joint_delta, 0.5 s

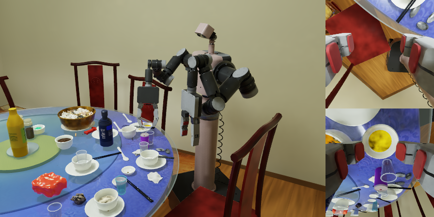R joints -40 112 -146 77 33 -99 5, 442 -24 79, 14 31 -94, -90 44 1, 59. L joints -148 -72 115 -115 -72 147 -72, 344 424 169, 1 -1 -100, 3 -100 1, 106. Camera 951 1677 850, -32 -88 -34, -94 34 0

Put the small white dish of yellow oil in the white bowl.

R529484505490507519570499
